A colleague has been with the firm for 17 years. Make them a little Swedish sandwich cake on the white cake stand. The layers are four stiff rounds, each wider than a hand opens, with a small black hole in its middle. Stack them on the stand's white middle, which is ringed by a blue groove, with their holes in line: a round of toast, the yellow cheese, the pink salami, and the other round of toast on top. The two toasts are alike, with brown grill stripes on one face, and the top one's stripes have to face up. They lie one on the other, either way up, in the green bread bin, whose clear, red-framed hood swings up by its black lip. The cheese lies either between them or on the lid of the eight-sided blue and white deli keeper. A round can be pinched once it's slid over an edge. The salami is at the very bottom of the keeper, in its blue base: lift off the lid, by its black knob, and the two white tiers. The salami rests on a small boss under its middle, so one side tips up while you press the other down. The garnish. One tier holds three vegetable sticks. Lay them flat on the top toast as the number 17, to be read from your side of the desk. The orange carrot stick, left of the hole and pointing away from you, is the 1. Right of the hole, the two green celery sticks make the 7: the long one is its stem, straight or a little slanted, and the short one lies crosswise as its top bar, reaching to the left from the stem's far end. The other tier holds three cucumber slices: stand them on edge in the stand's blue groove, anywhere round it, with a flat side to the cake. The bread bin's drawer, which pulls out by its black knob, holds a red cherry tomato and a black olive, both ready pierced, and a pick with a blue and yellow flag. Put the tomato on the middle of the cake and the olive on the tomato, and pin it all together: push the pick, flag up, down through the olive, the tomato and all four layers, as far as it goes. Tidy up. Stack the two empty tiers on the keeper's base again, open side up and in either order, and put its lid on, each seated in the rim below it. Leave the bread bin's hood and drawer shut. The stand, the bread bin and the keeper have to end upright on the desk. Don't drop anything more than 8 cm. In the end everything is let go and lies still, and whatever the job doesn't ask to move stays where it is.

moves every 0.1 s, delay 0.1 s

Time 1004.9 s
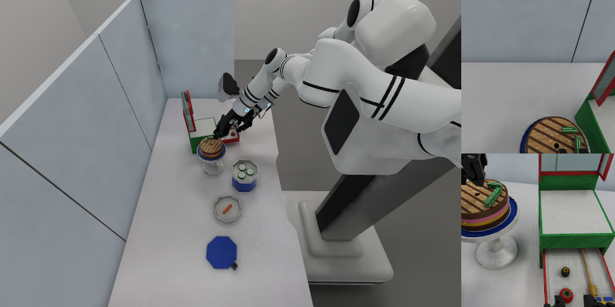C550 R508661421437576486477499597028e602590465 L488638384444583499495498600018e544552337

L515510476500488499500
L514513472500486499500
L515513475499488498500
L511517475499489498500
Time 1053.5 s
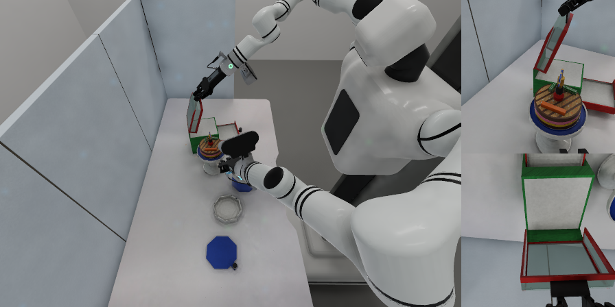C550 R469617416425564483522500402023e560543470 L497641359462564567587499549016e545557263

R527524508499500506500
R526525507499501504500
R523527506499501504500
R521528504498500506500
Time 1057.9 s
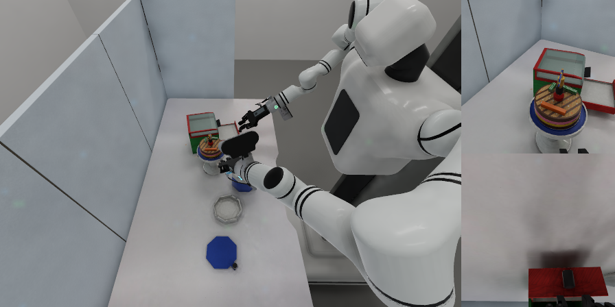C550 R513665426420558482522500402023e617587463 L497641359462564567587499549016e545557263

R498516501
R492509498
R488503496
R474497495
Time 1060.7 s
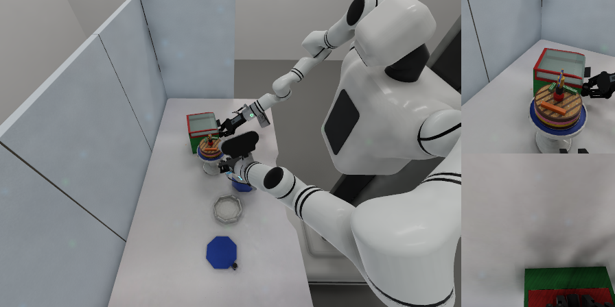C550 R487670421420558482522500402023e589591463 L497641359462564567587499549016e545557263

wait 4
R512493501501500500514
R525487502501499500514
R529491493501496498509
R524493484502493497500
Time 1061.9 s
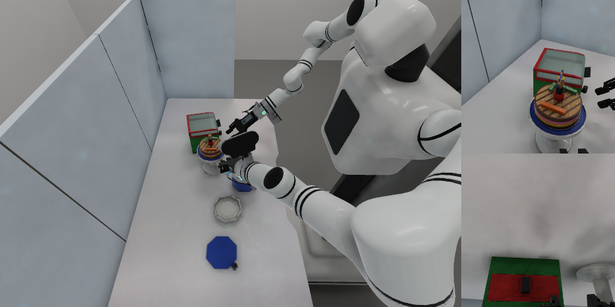C550 R500662408425560472536501407037e589584469 L497641359462564567587499549016e545557263

R511494481502494498500
R516493475502492497500
R517491469501490497500
R511495481501493498500
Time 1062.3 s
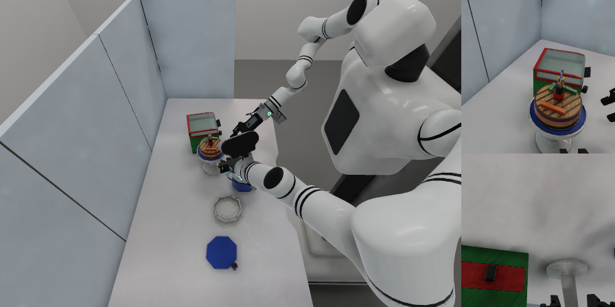C550 R505658397430562464547502412037e583581470 L497641359462564567587499549016e545557263

R510496479501493498500
R513496474502491497500
R514493466501490497500
R509495478501493498500
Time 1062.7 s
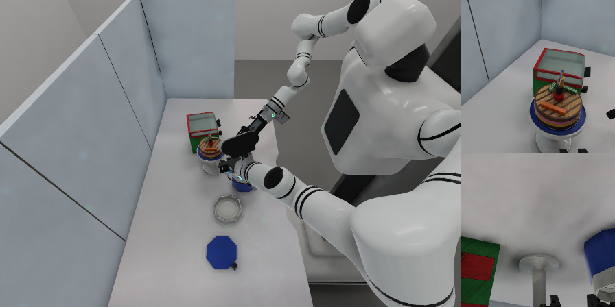C550 R510655387437564457557502418037e575578469 L497641359462564567587499549016e545557263

R506500476501493497500
R505504470502491497500
R504502464502489497500e473500483
R503502475502492498500e483502488
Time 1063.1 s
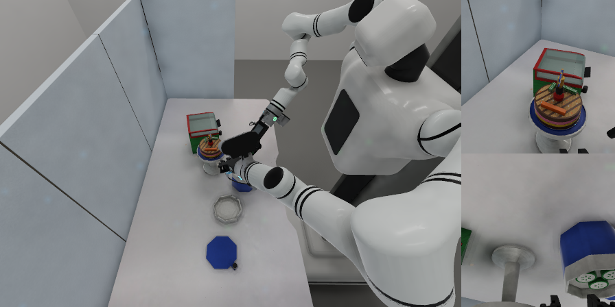C550 R512654375444567451567502426037e565576465 L497641359462564567587499549016e545557263

R501503479500495497500
R501506481501495497500
R501505482501494498500
R502505485501495498500
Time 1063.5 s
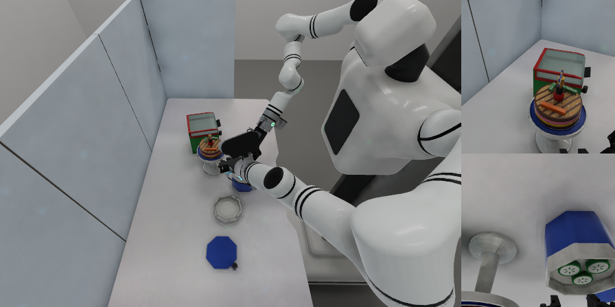C550 R511655366450569448573502432037e558576459 L497641359462564567587499549016e545557263

R501505489501497499500e496504493
R502504491500497499500e500506495
R503505494
R502504496501499498500
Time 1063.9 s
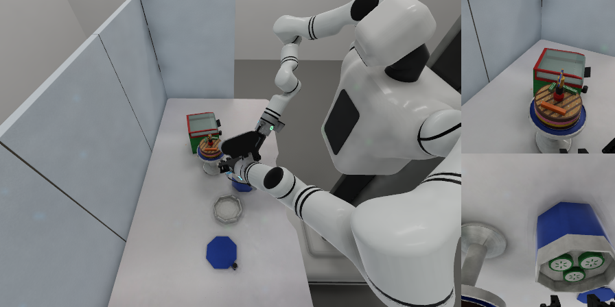C550 R511655362453569445577502436037e555577456 L497641359462564567587499549016e545557263

R501503495
R501504496501498499500e499503497
R502505496e501504498
R502504497
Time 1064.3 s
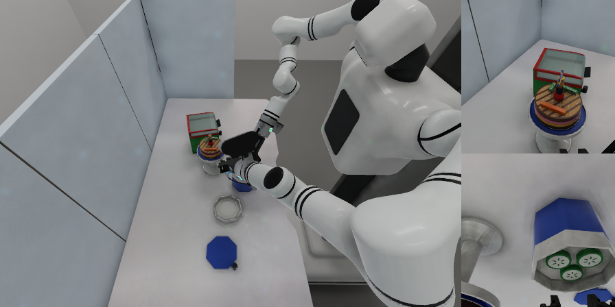C550 R511656359455570445578502438037e554577454 L497641359462564567587499549016e545557263

R503503499
R502503501
R502503502
R502502502
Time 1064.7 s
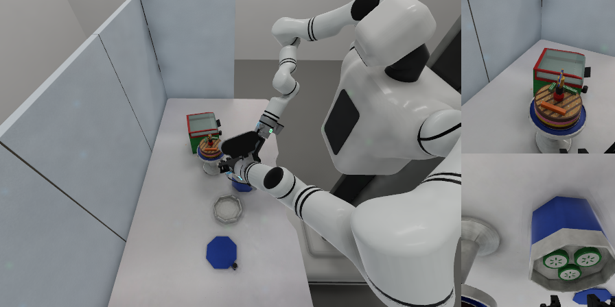C550 R511656358455570445578501438037e554578454 L497641359462564567587499549016e545557263

R502502502
R501502502
R501502501
hold
hold
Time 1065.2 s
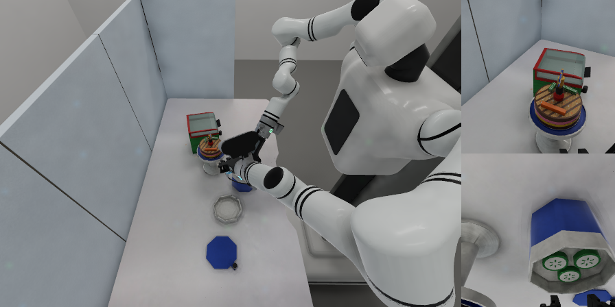C550 R511657359455570445578501438037e554578454 L497641359462564567587499549016e545557263

hold
R501506501500499500500
R502510502
R503510503
R503508501
R502506501
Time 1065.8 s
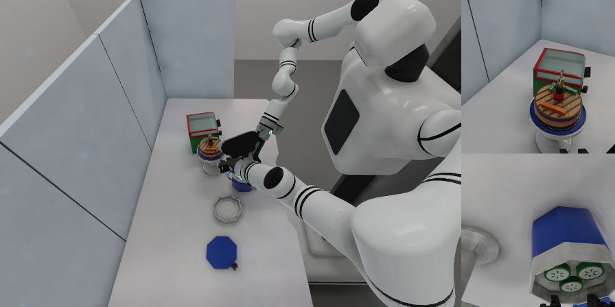C550 R512660360456571445579501438037e555579454 L497641359462564567587499549016e545557263

R501505499
R501505499
R501506499e508509500
R501506499e509510500
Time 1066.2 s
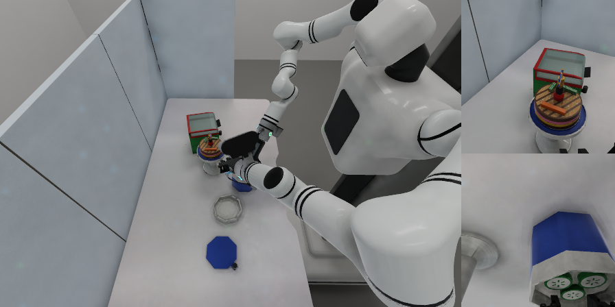C550 R512662360456571445579501439037e556581454 L497641359462564567587499549016e545557263

R501504499
hold
hold
hold
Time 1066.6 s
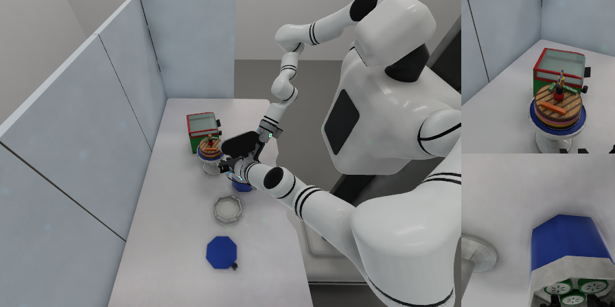C550 R512663360456570445579501438037e558583454 L497641359462564567587499549016e545557263

hold
R500500500500500499484
R500500500500500499484
R499500501500500500489
R500500500500500500492
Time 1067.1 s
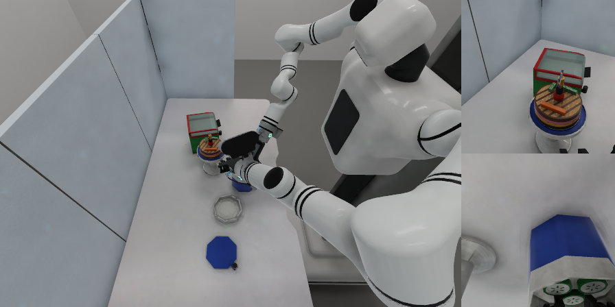C550 R512663360456571444579500438029e558583454 L497641359462564567587499549016e545557263

R500500500500500500492
R500500500500500500492
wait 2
R500485501
R499471501
R493468508500501501490
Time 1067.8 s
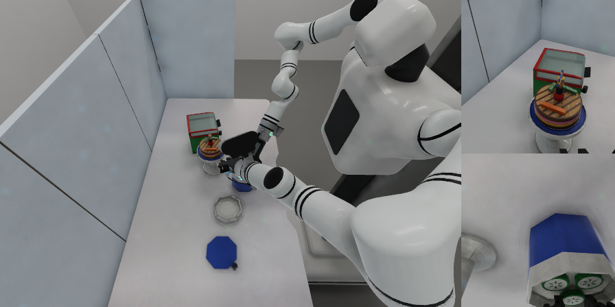C550 R513660360457571444579500438029e557580455 L497641359462564567587499549016e545557263

R488473518500503501490
R481472532501506500490
R475468541501507500490
R472466545500508501490
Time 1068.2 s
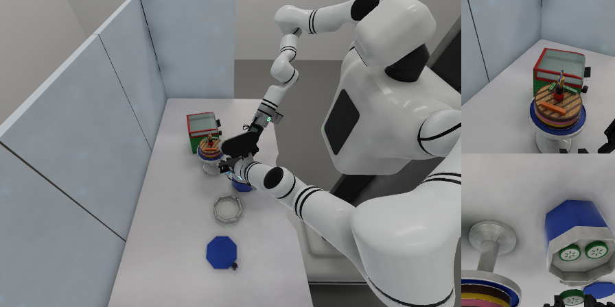C550 R508648368454571447575499434029e556569461 L497641359462564567587499549016e545557263

R472466546500508501490
R484480527489520490490
R493491509478533479490
R504502499473537474490e510517504
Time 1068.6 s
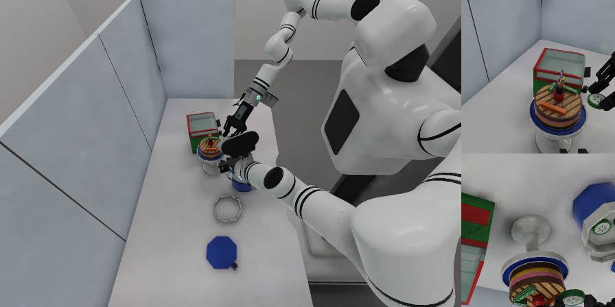C550 R498637382448570451556485419029e559557468 L497641359462564567587499549016e545557263

R503502499473537474490
R502501498473535475490
R502501499473536475490
R503503500473537474490
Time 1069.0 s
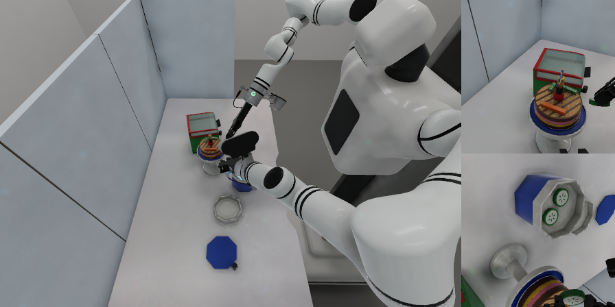C550 R498637382448571451494440420029e564565469 L497641359462564567587499549016e545557263

R504502498473536474490
R503502498473536474490
R502502498472537474490
R503502498472537474490
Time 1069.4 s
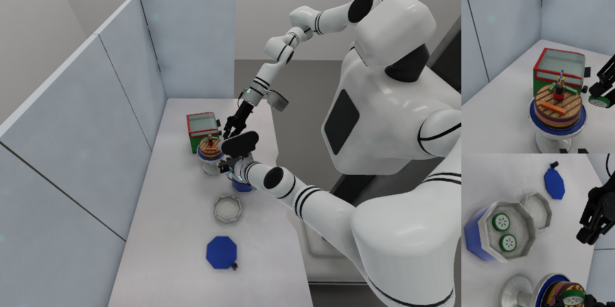C550 R498637382449571452435431468029e570576468 L497641359462564567587499549016e545557263

R503502498473536475490e512522491
R502502498473536475490e510520489
R500500499473536475490
R501501498473536475490
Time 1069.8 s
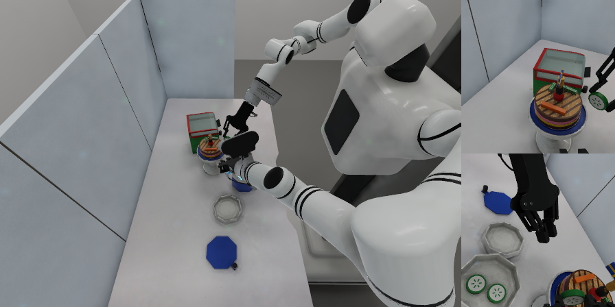C550 R499638382449571451414462536029e575586464 L497641359462564567587499549016e545557263

R503501497473536475490
R495505509484523486490
R489509519496509497490
R487510523500505499490
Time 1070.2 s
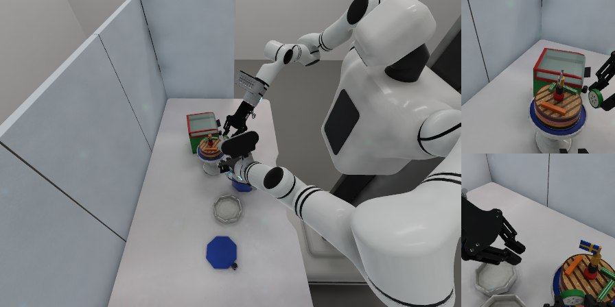C550 R498639385448571452432499573029e579593458 L497641359462564567587499549016e545557263

R491505515500504500490
R494507510
R496510507e504499502
R498509504
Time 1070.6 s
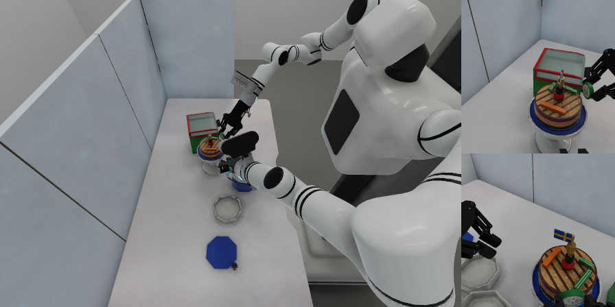C550 R494643391446571455435499576029e581593459 L497641359462564567587499549016e545557263

R498507502
R499507501
R500507500
R500506499
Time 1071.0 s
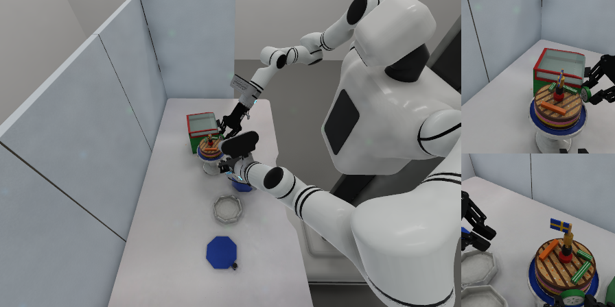C550 R494646392446571455435499576029e582593459 L497641359462564567587499549016e545557263

R500506499
R500505500
R499505500
R499504500
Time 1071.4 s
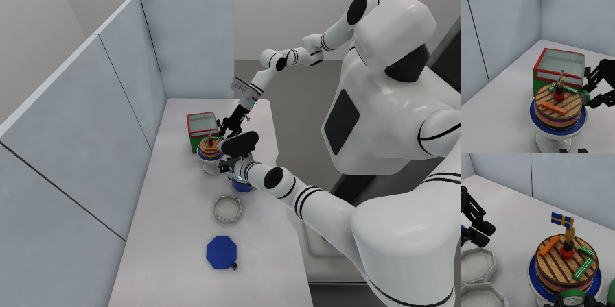C550 R494648391446571455435499576029e583594459 L497641359462564567587499549016e545557263

hold
hold
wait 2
R499501499500501500490
R498502498
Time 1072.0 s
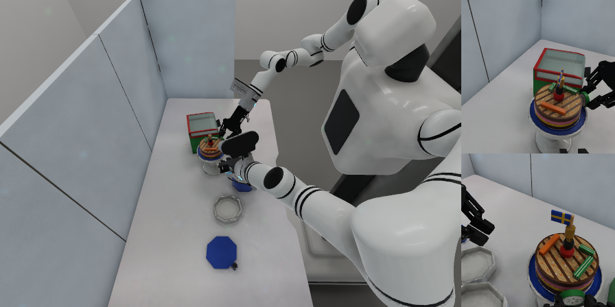C550 R494649391446571455435499576029e583594458 L497641359462564567587499549016e545557263

R499502498
R499501499
R499502499
R499504499
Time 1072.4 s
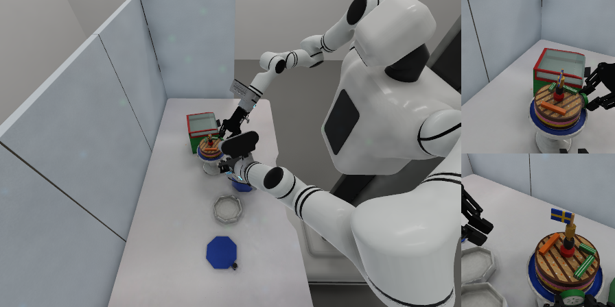C550 R493650391446571455436499577029e583595458 L497641359462564567587499549016e545557263

R499504499
R499502500
hold
hold
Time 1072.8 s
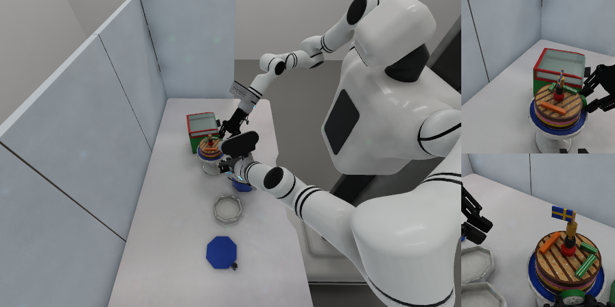C550 R493651391446571455436499577029e583595457 L497641359462564567587499549016e545557263

hold
R500500500500500500514 L509506501497494497522
R500500500500500500508 L518511502493489493522
R509494508500500500505 L527515505492487490514
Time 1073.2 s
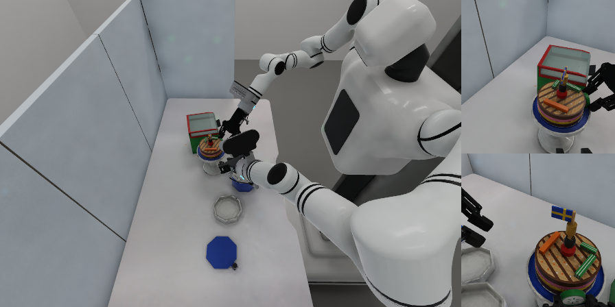C550 R493651391446571455436499577034e584595458 L498642358460568562584499555030e545558264

R517488517 L524513505492487491500e494522518
R516486528 L524513506493488492500e495525520
R512487534 L524515504493489491500
R507490528 L518510505495492494500
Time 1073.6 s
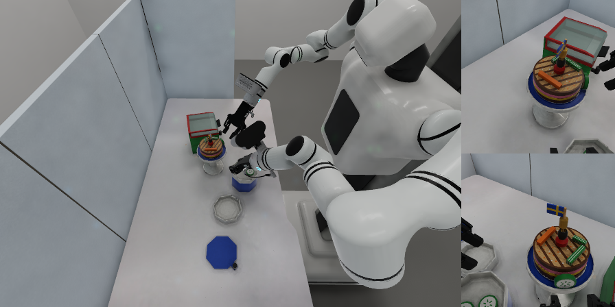C550 R499647398446571454435500576037e589591463 L507648359459579546571496571038e542565270

R507490528 L515507506496493495500
R509487530 L516508504495492494500
R508488532 L516507505495493495500
R506493520 L510505504497496497500e499510516
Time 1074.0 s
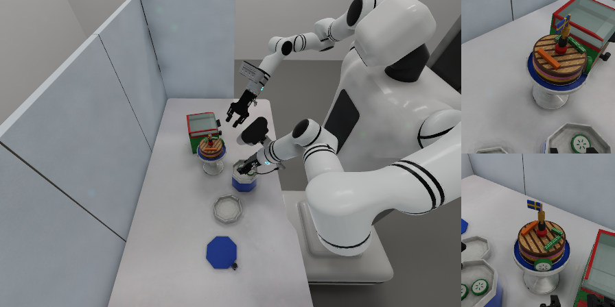C550 R502642409446571455435499576037e594584470 L513651360461585535561496579038e539568279

R502497509 L512507504496494496500e499512519
R500499502 L515510501495491494500
L518509505495493494500
L509505504497496497500
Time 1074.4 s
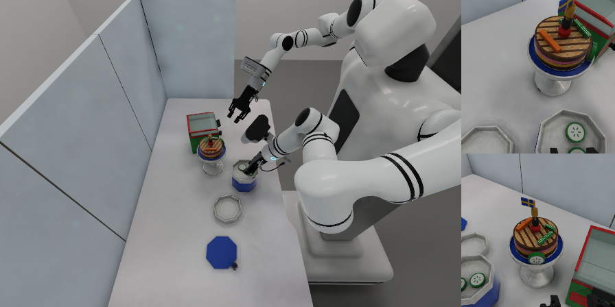C550 R503641413446571455436499576037e597581472 L518654361463589526552497585038e538572288

L508504503498497497500
L507504501497495497500
L508504502497496497500
L507503503498497498500
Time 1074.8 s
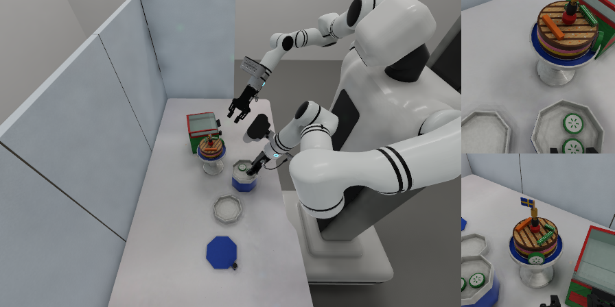C550 R503641413446571455436499576037e597581472 L521656361466592520547498588038e538573294

L506503501498497498500
L506503502498497498500
L506503502499497498500
L505503502499498498500
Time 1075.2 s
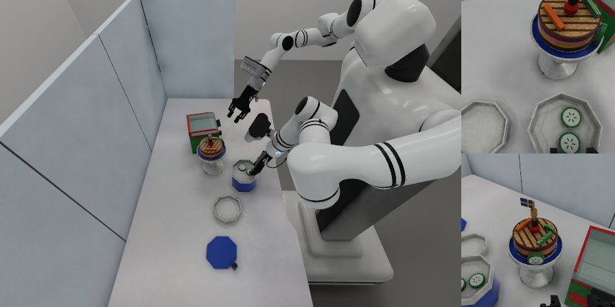C550 R503641413446571455436499577037e597581472 L523657362468593516543499590038e538574297

L503502500
hold
hold
hold
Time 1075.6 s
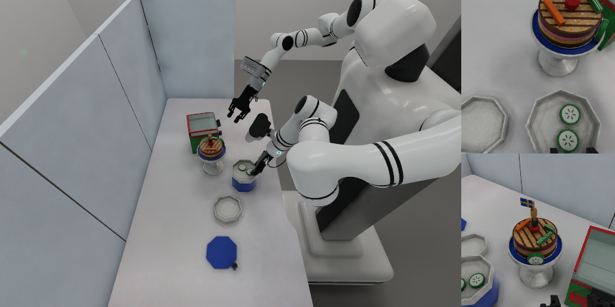C550 R503641413446571455436499577037e597581472 L524658362469594515541500591038e538575299

L496504503
L493508505
L492508505
L496505504
L498505502
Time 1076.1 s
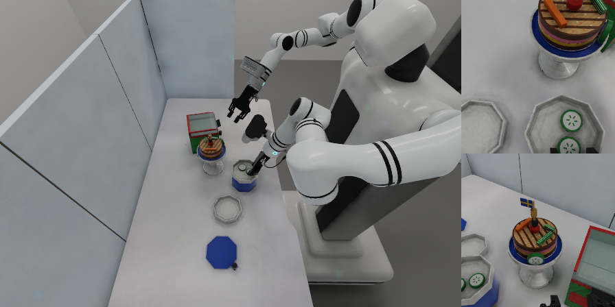C550 R503641413446571455436499577037e597581472 L522660363469594515541500591038e538575300

L499506502
L499507501
L499507501
L500507500
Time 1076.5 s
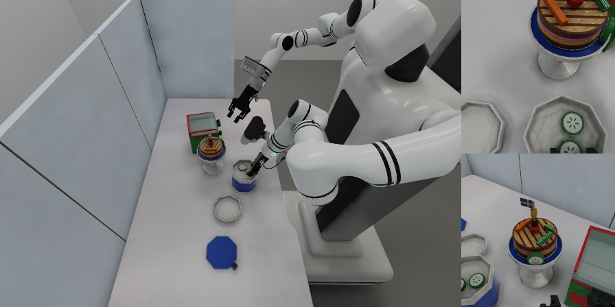C550 R503641413446571455436499577037e597581472 L521663364469594515541500591038e539576300

L500507500
L500504500
hold
hold
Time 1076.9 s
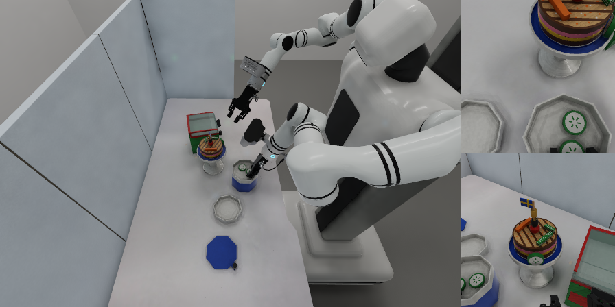C550 R503641413446571455436499577037e597581472 L521664364469594515541500591038e539577300

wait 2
L500501500499500500484
L500501500499500500484
L501500500500500500489
L500500500500500500492
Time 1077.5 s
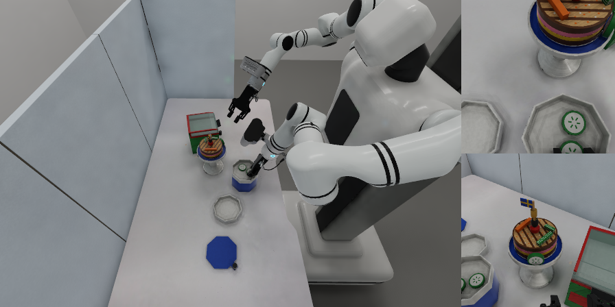C550 R503641413446571455436499577037e597581472 L521665364469594514542500591030e539577301

L500500499500500500492
L499500499500499500492
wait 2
L500491500
L500482500
L499477501
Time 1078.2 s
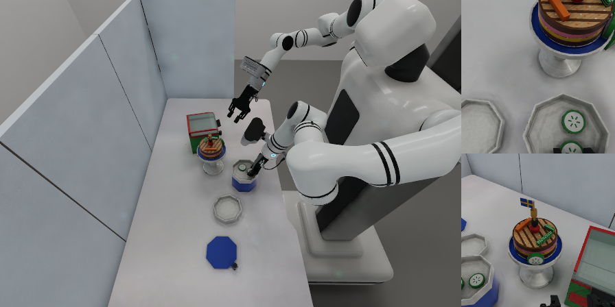C550 R503641413446571455436499577037e597581472 L522662364469594514541500591030e539576301

L499477499
L499487500493522503490
L499496500486543507490
L498498501485548508490e495484503
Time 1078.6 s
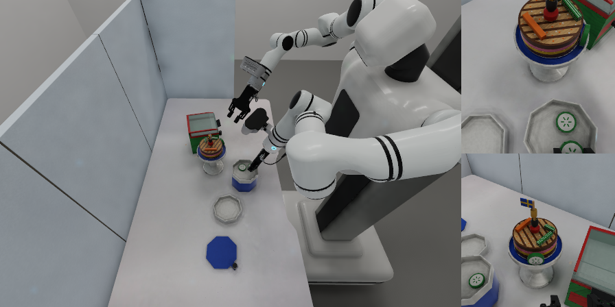C550 R503641413446571455436499577037e597581472 L522656364469594514561508579030e536570301

L498497501485548508490e496487503
L500499500484547507490
L500499502484548507490
L498498502485548508490
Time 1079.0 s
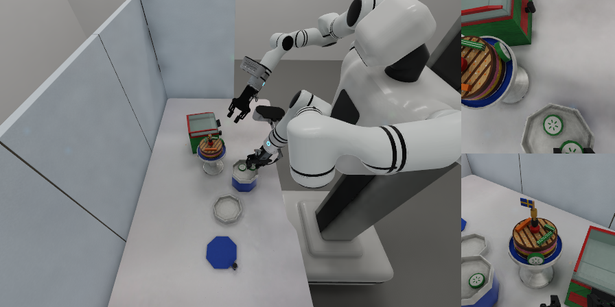C550 R503641413446571455436499577037e597581472 L522656363469594514595529514030e534563302

L497497501485547508490e498489503
L498497502485548507490e499494502
L500500501484547507490
L499500500485547507490
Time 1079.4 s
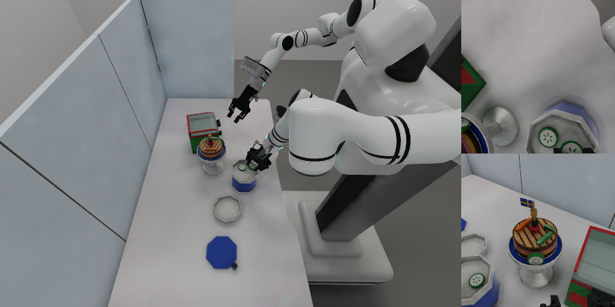C550 R503641413446571455436499577037e597581472 L522656363469594514573533440030e533558304

L499498502485548507490e499493503
L498497502485547508490e500498501
L500500500485547507490
L501501501484548507490
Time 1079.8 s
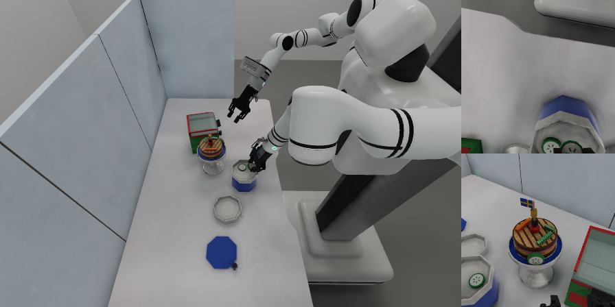C550 R503641413446571455436499577037e597581472 L521656363469594514509517402030e533554306

L498498502485547508490e500497503
L491494504496531510490e499510483
L485494502507514510490
L481493502510510510490
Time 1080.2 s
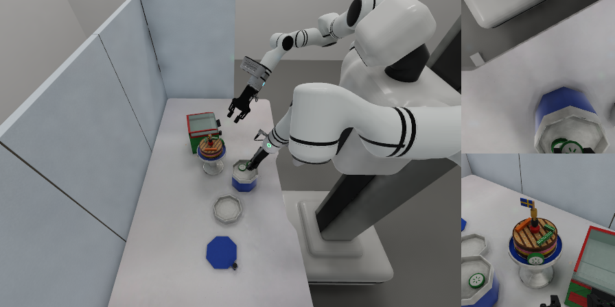C550 R503641413446571455436499577037e597581472 L519655365465592520454502411030e533554304

L480491503511510510490e505521457
L481491504511511510490e509527452
L481494500511509510490
L481492502511510510490
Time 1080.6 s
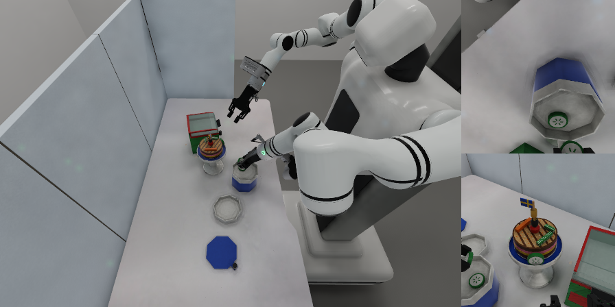C550 R503641413446571455436499577037e597581472 L511651367456581539440506420030e535561288

L482492501510511510490
L480492501510510510490e526527459
L480493500510510510490e530531461
L482496498511508509490
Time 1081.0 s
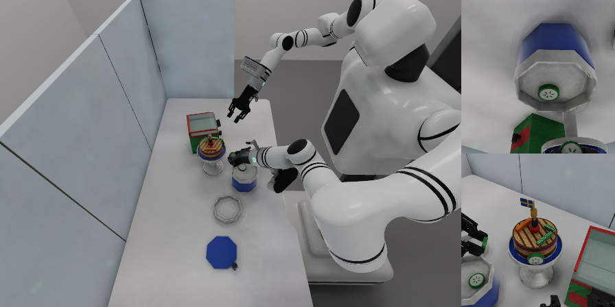C550 R503641413446571455436499577037e597581472 L503647369453566558426506433030e543569273

L482494500511510510490
L483493501511511510490
L484494502511510509490
L487495504511509508490
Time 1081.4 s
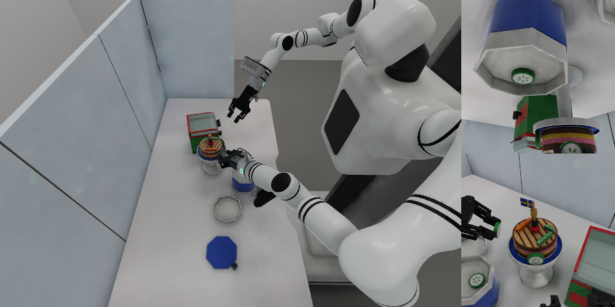C550 R503641413446571455436499577037e597581472 L495643369454549574416503446030e553578264

L488495505510509507490
L493502505507507505490
L495506505505505504490
L500504505503503501490
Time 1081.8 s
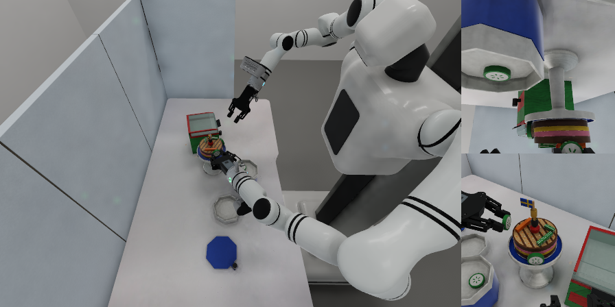C550 R503641413446571455436499577037e597581472 L489643369458536583411500455030e555584267

L501504503e495499505
L502505503e494497505
L499505501
L500504503
